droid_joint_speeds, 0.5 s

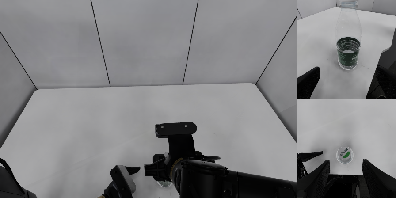R joints 71 86 -64 -34 66 79, 206 -60 220, 53 2 -85, 6 -100 1, 57. L joints -60 105 -15 -2 -60 3, 194 12 80, 49 -75 -45, -84 -55 0, 99. Camera 26 5 636, 69 -1 -73, -2 -100 0

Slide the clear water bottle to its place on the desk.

[0.00, 0.00, 0.00, 0.00, 0.00, 0.00, 0.43, 0.02, 0.55, -0.53, 0.05, -0.15, -0.01, 0.00]
